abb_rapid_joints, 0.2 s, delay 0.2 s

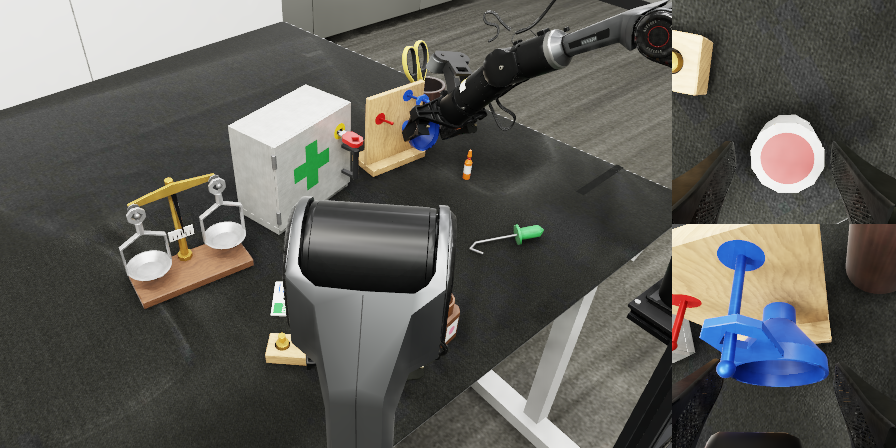R joints 5 108 -72 7 17 12, 497 -299 94, 62 8 -78, -20 -95 -26, 83. L joints -45 94 -35 17 22 -29, 198 128 27, 21 -12 -97, -57 -82 -2, 67. Camera -143 470 685, 59 -50 -64, -65 -76 -1
T_ROB_R: MoveAbsJ [5.4,107.7,-71.9,7.4,16.9,12.0], vmax, fine, tool0;
T_ROB_R: g_MoveTo 83.3;
T_ROB_L: MoveAbsJ [-45.0,94.3,-35.1,16.8,21.9,-29.2], vmax, fine, tool0;
T_ROB_L: g_MoveTo 67.3;

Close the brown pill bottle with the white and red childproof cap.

T_ROB_R: g_MoveTo 83.8;
T_ROB_L: MoveAbsJ [-44.5,94.1,-35.1,14.9,21.1,-27.6], vmax, fine, tool0;
T_ROB_L: g_MoveTo 68.2;
